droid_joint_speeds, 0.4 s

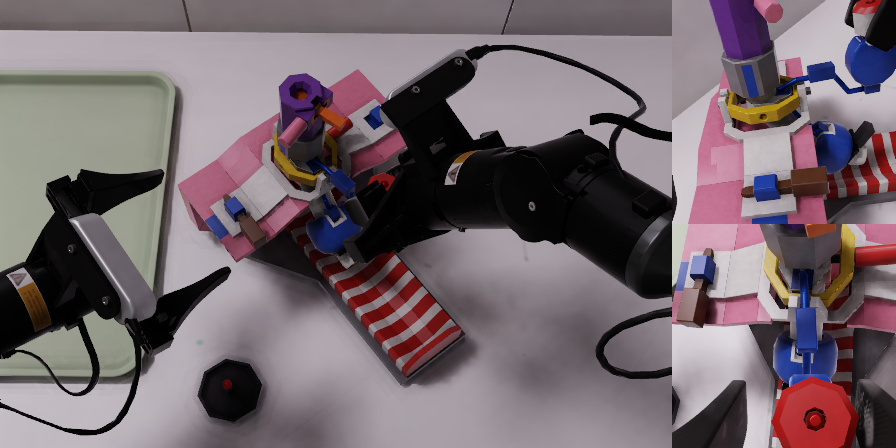R joints 35 95 -64 17 30 -18, 321 -31 186, 35 49 -80, 68 -72 -14, 45. L joints -1 82 -20 64 -54 -21, 283 138 197, 60 -74 -31, -80 -59 -15, 98. Camera -28 -8 864, 43 2 -90, 2 -100 -1

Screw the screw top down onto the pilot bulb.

[-0.35, 0.19, -0.20, 0.83, 0.60, -1.74, 0.54, 0.00, 0.00, 0.00, 0.00, 0.00, 0.00, 0.00]
